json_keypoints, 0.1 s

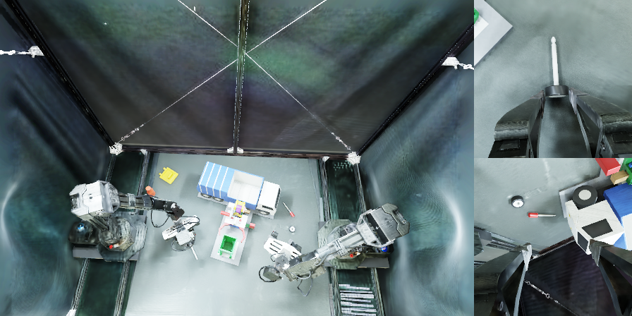R -6 -192 160, 61 -5 -79, 41 87 26, 63. L -14 182 22, -50 -29 -82, -51 86 0, 27. Camera -218 11 1257, 44 -2 -90, 3 -100 3
{"right": {"points": [-79.3, -186.2, 255.4, -23.1, -227.8, 149.5, 10.7, -155.4, 171.4]}, "left": {"points": [45.7, 216.5, 119.8, -26.2, 201.9, 21.9, -2.2, 161.2, 21.8]}}

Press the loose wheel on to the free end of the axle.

{"right": {"points": [-79.4, -186.1, 255.4, -23.2, -227.9, 149.5, 10.7, -155.1, 171.4]}, "left": {"points": [44.9, 216.4, 121.2, -19.3, 190.0, 22.8, -9.2, 172.8, 22.9]}}
